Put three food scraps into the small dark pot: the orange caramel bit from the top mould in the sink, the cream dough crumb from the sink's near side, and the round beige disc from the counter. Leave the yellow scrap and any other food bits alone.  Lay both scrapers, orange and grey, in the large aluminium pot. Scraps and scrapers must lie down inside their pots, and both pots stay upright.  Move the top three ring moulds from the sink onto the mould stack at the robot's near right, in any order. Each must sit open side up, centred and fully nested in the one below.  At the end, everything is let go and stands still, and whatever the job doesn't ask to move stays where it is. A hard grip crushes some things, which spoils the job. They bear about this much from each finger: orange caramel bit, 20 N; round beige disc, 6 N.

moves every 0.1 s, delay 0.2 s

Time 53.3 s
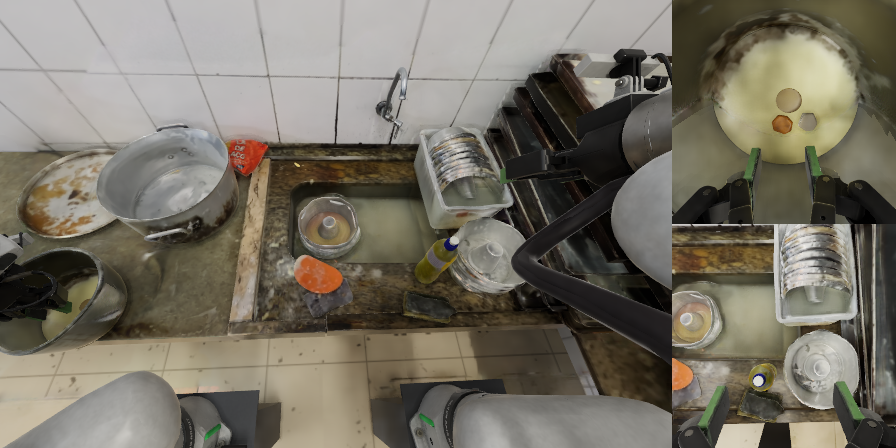C559 R583584326497587550600500505091e575543175 L357658288500600501594499534044e425516231

L526452505499489501500
L528453506499489501500
L517474503499494500500
L505493500
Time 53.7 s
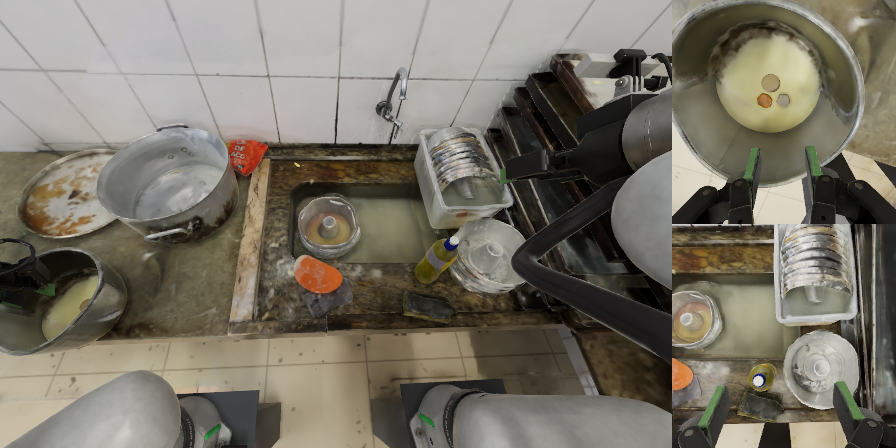C559 R583584326497587550600500505091e575543175 L366636290500600501589500545044e440517214

L497505499
L498501500
hold
hold
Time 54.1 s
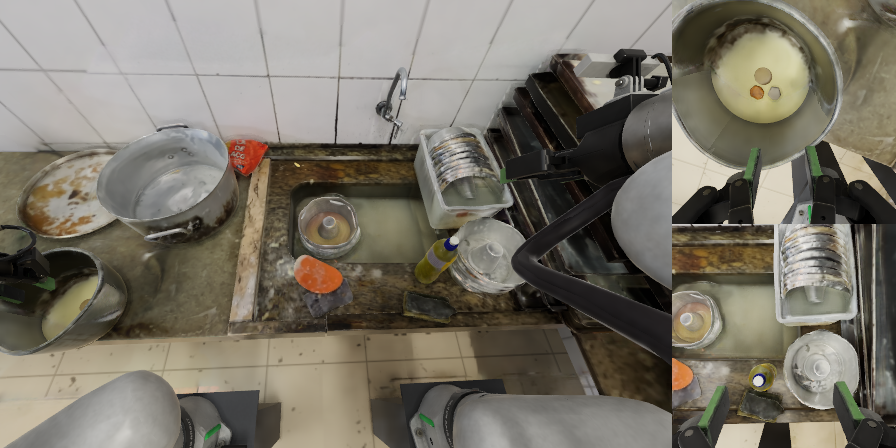C559 R583584326497587550600500505091e575543175 L369632290500600500588500548044e444519210

hold
hold
hold
L511504503500499501540
L522507506499498501540
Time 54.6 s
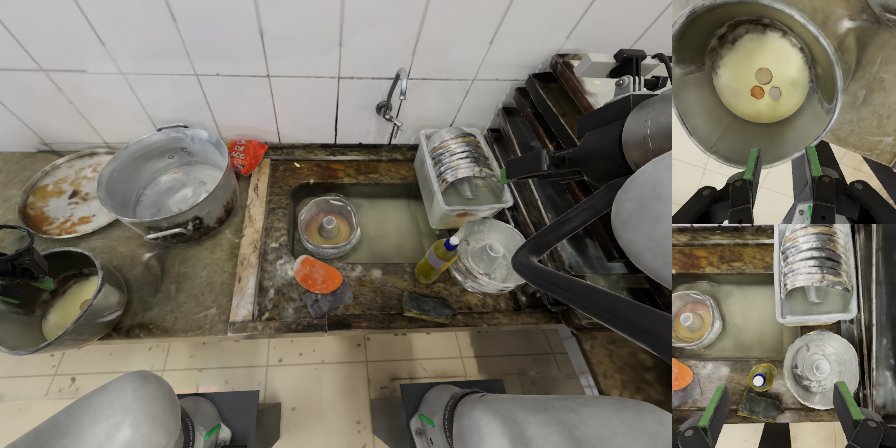C559 R583584326497587550600500505091e575543175 L369632290500600500588500548044e445519210

L531509510500497501540
L531509511500496500532
L531510510500496500522
L531510511500496501512
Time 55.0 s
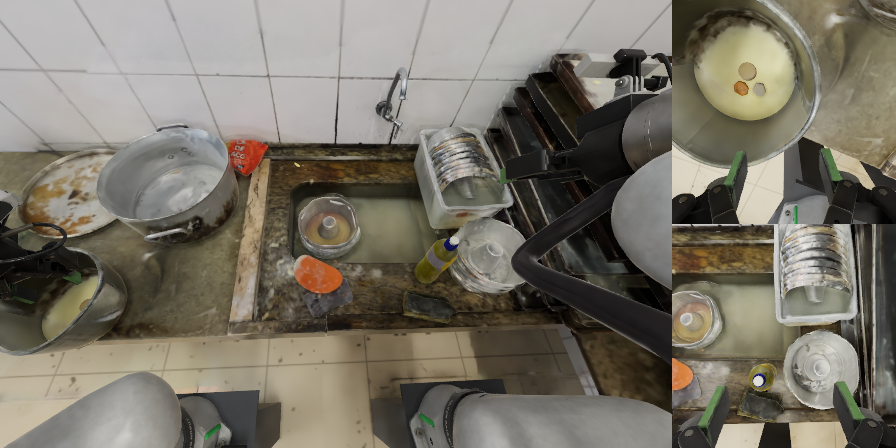C559 R583584326497587550600500505091e575543175 L378635293499600499586501551073e447520208

L531509511500496501500
L532509510500497501500
L532510510500497501500
L531510510500496501500
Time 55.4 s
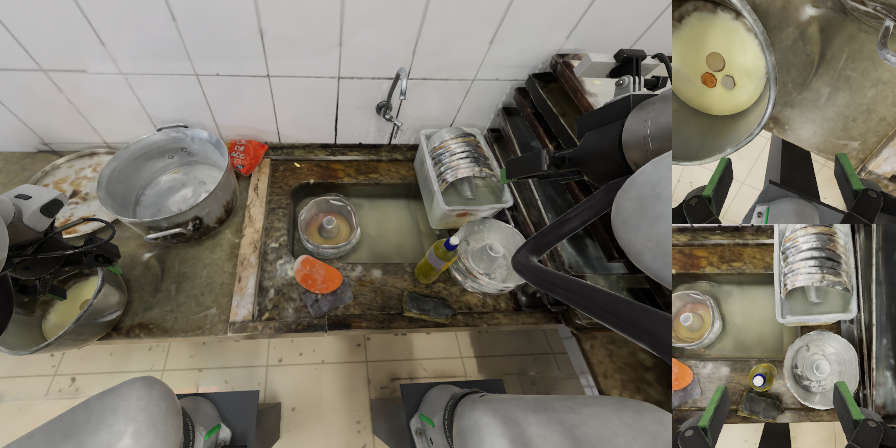C559 R583584326497587550600500505091e575543175 L391639296499600498583502555090e448521206

L531510510500496500500
L531509511500496500500
L532510511500496500500
L532511511500497501500
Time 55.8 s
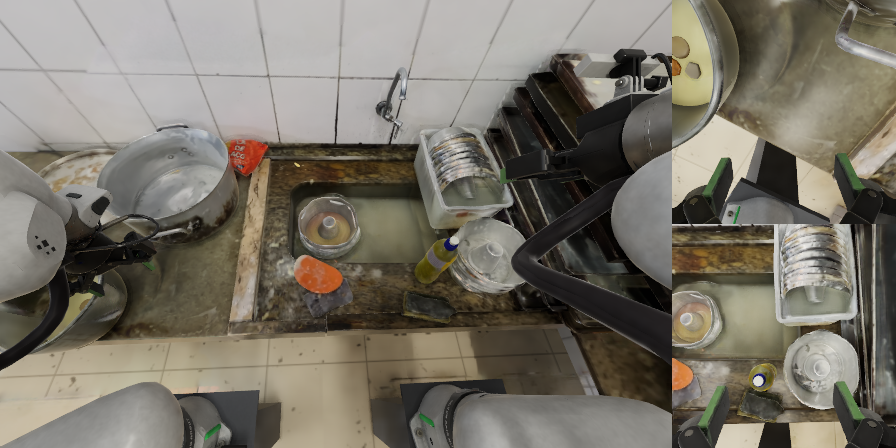C559 R583584326497587550600500505091e575543175 L404643300498600498580503560090e448521205

L532511511500497501500
L532510511500496501500
L532510511500496500500
L532510511500496500500
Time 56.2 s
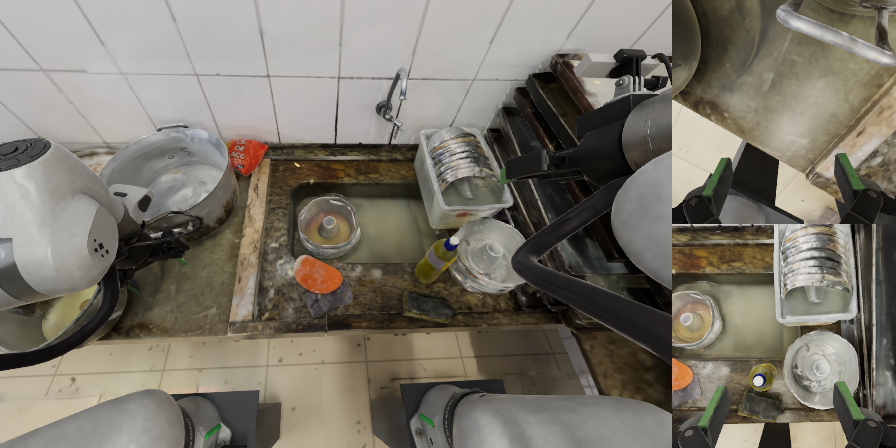C559 R583584326497587550600500505091e575543175 L417647304497600497577504563090e447520207

L531510511500496500500
L532510511500497500500
L532510511500497500500
L532510511500496500500
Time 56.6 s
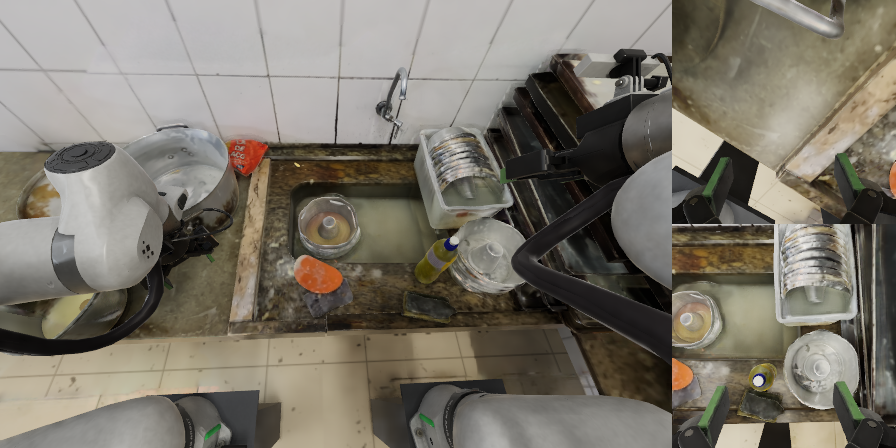C559 R583584326497587550600500505091e575543175 L430651307497600497574504568090e446519213

L532510512500496501500
L533510511500497501500
L533510511500497500500
L532510511500496500500
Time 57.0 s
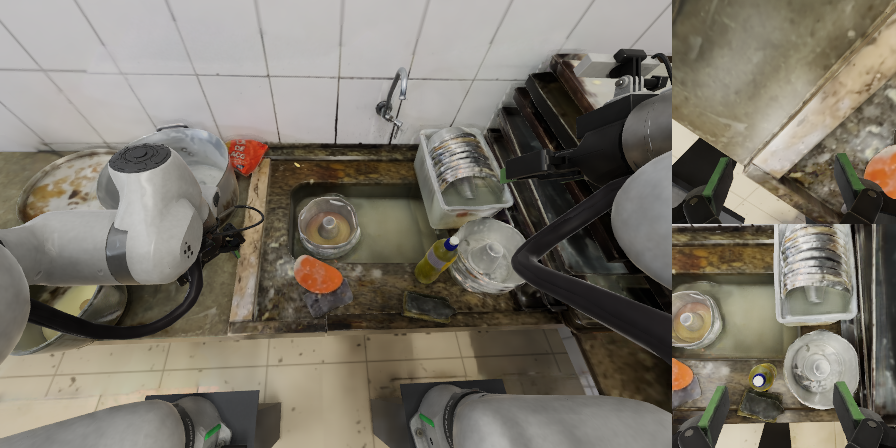C559 R583584326497587550600500505091e575543175 L443655311497600496570505571090e445517220

L532510511499496500500
L533510511499497501500
L531510511500496501500
L531510511500496500500
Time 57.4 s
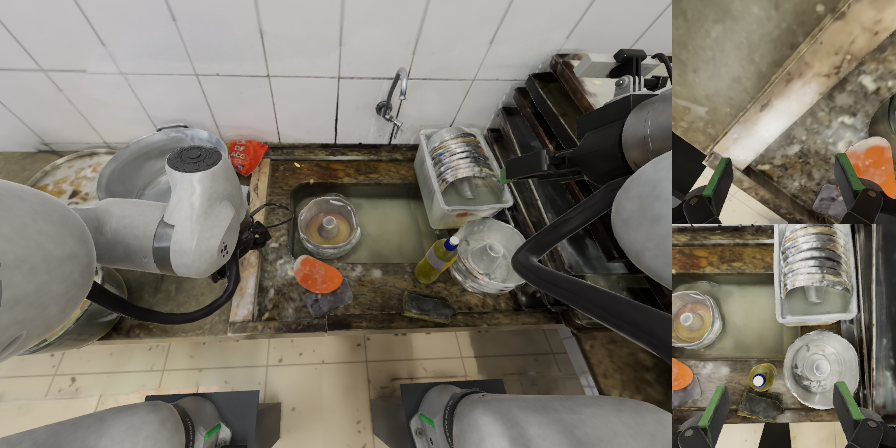C559 R583584326497587550600500505091e575543175 L457659315497600495567506574090e444516230

L531510511500497500500
L531510512500497500500
L531511511500496501500
L532512510499496501500
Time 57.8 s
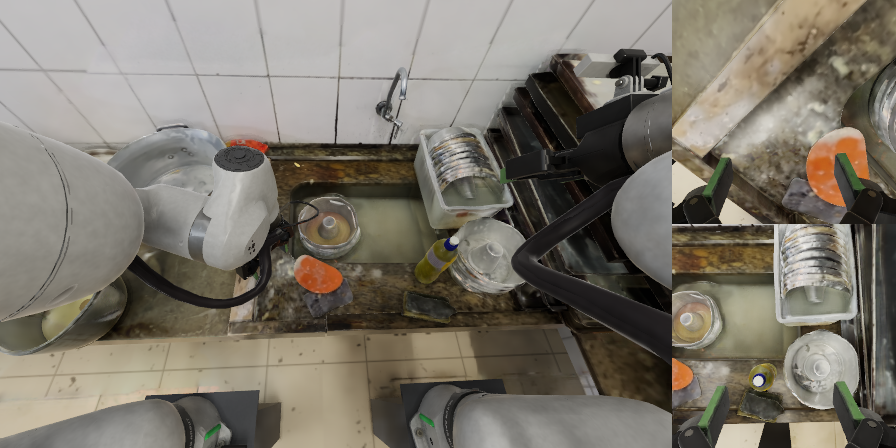C559 R583584326497587550600500505091e575543175 L470663318496600495563506578090e443517242

L530514511500497501500
L526515509500497500500
L516511505
L510511504
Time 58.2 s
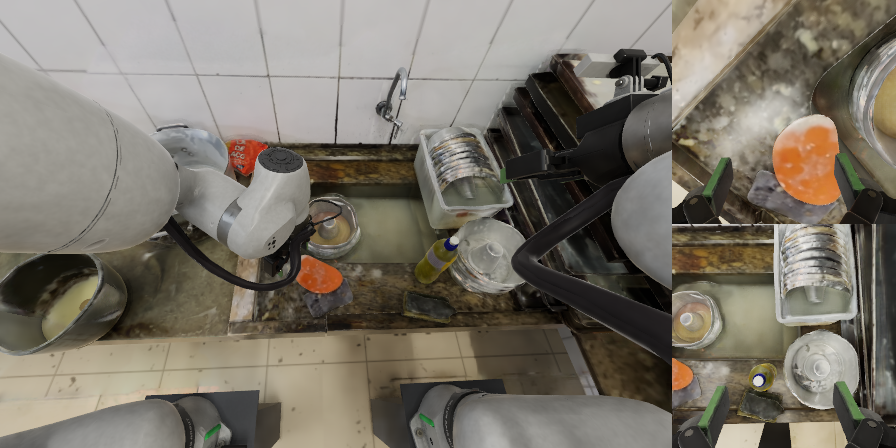C559 R583584326497587550600500505091e575543175 L482668322496600494559507581090e440520256

L508512504500499501500
L510514503
L508511503
L504506503
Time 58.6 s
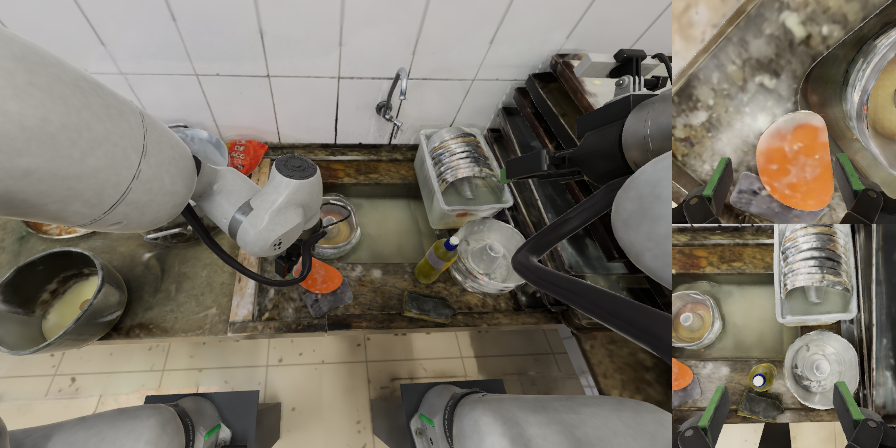C559 R583584326497587550600500505091e575543175 L486673323495600494557508582090e439523264

L503506501
L502508501
L502509501
L502508501
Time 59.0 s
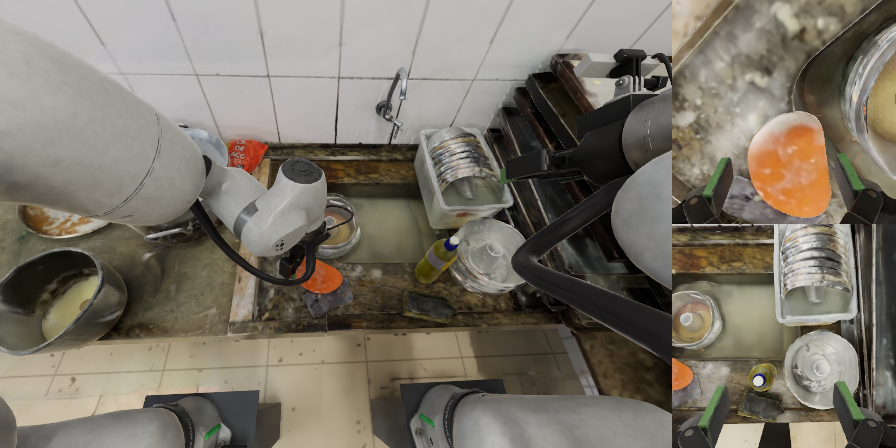C559 R583584326497587550600500505091e575543175 L488676323495600494557508582090e439525268

L502507501
L502504501
L502502501
hold
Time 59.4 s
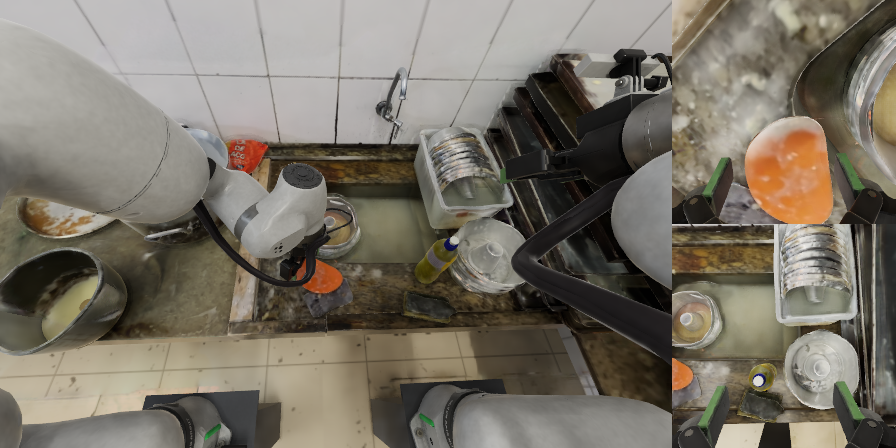C559 R583584326497587550600500505091e575543175 L488679323495600493557508582090e439526271

hold
hold
L501503501500499499500
L500506501
L500506501
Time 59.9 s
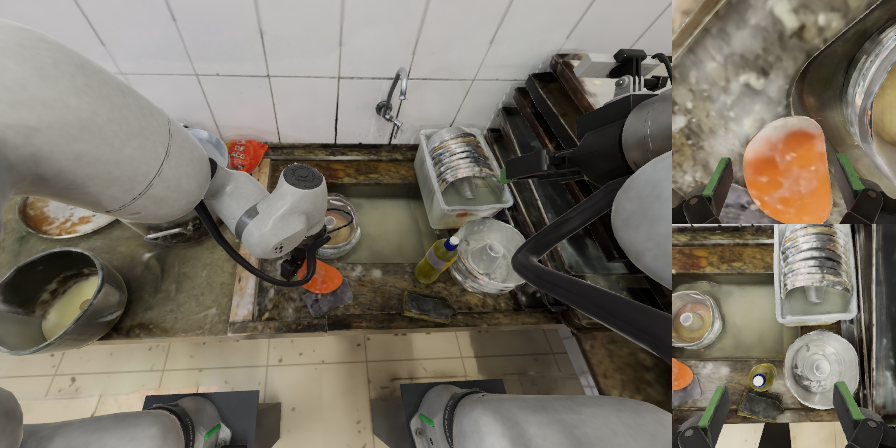C559 R583584326497587550600500505091e575543175 L488679324495600494557508582090e439527271

L500506501
L501506501501500500500
L500505500
L500506500
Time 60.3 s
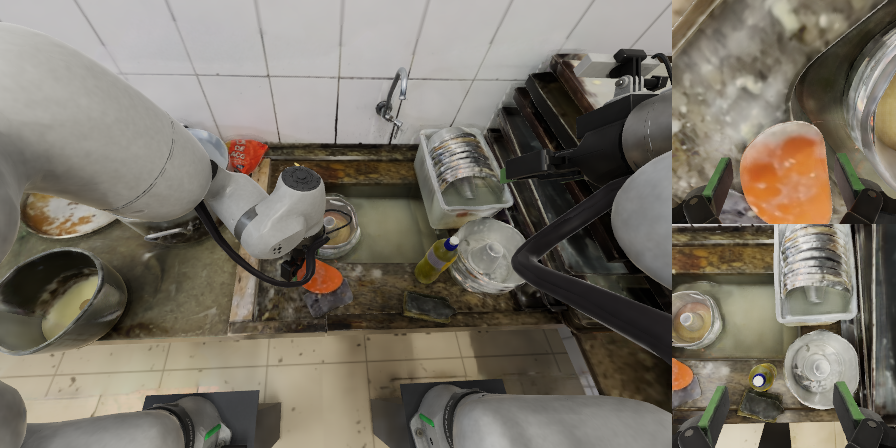C559 R583584326497587550600500505091e575543175 L488681324496600494557507582090e439528273

L499506500
L501505500
L501505500
L500505501
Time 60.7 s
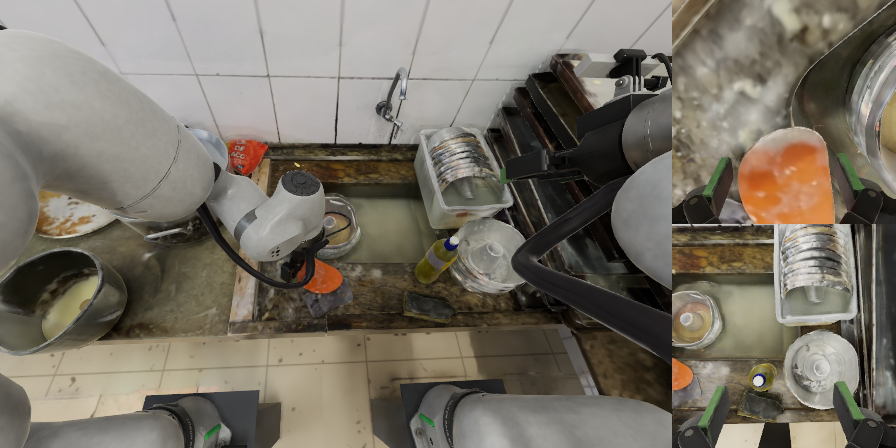C559 R583584326497587550600500505091e575543175 L488684324496600494557507582090e439529275

L500506500
L501504500
hold
L501501500
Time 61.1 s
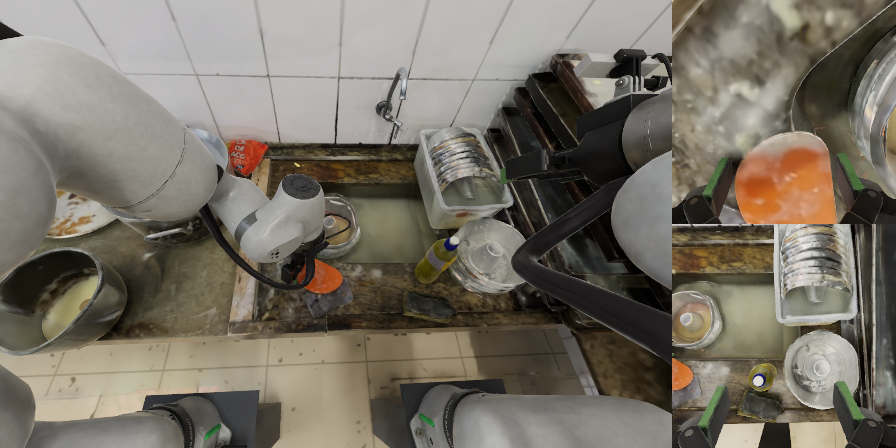C559 R583584326497587550600500505091e575543175 L488686324496600494557507582090e439530277

L500502501
L500502501
L501502500
L501502500
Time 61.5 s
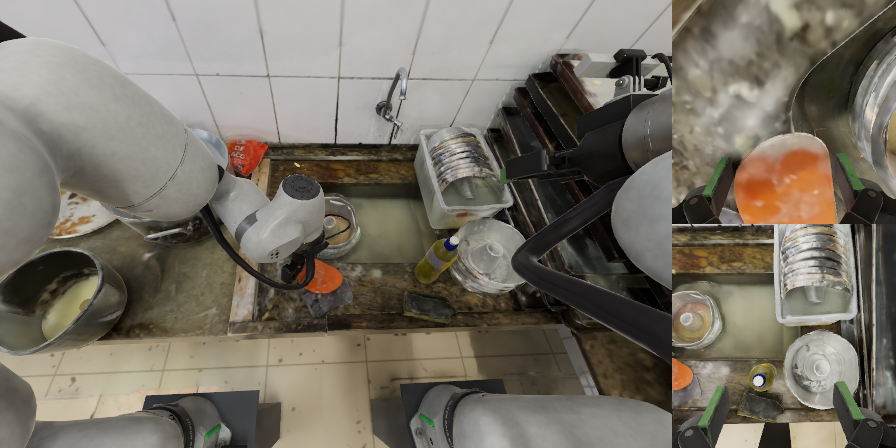C559 R583584326497587550600500505091e575543175 L488686324496600494557507582090e439530277

L501502500
L500502501
L500503500
L500503500
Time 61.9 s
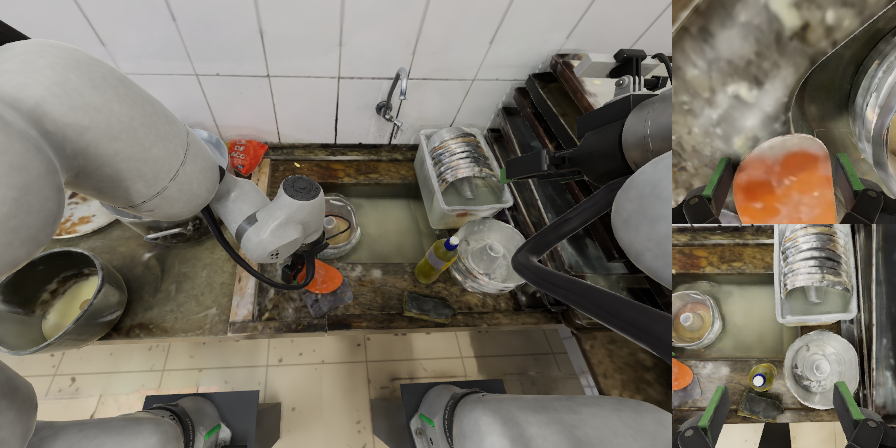C559 R583584326497587550600500505091e575543175 L488686324496600494557507582090e439531277

L500500500
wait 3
L500499500
L500498500
L500498500
L500498499
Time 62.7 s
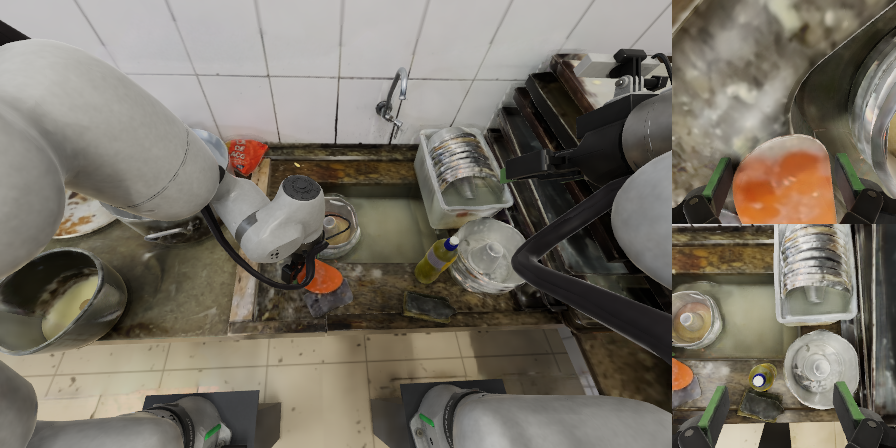C559 R583584326497587550600500505091e575543175 L488686324496600494556507582090e439531277

L500498499500500501484
L500498499500500501484
L500500500
L500500500500500500505
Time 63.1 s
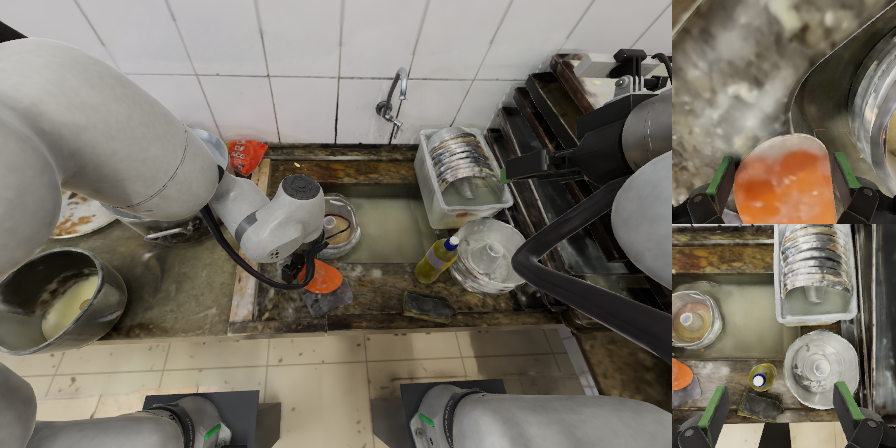C559 R583584326497587550600500505091e575543175 L488686324496600494557507582084e439530277

L501498501500500500505
L500499500500500500505
hold
hold
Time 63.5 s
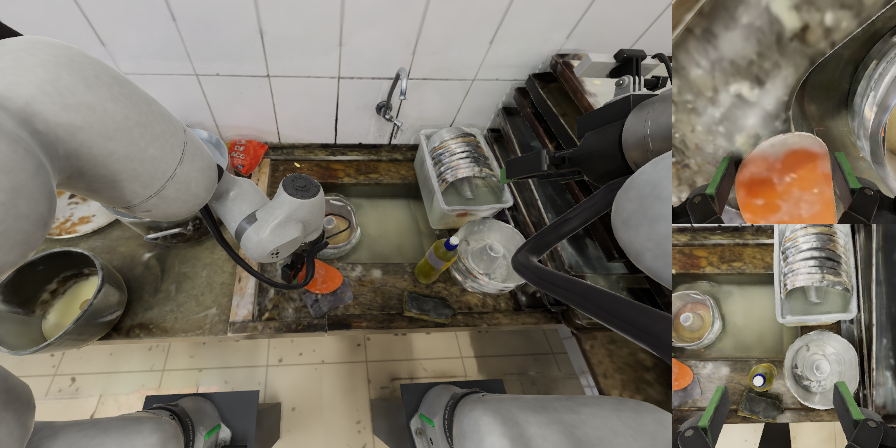C559 R583584326497587550600500505091e575543175 L488685324496600494557507582087e439530276

hold
L500499500500500500487
L500499500500500500487
L500499500500500500491
L500499500500500500493
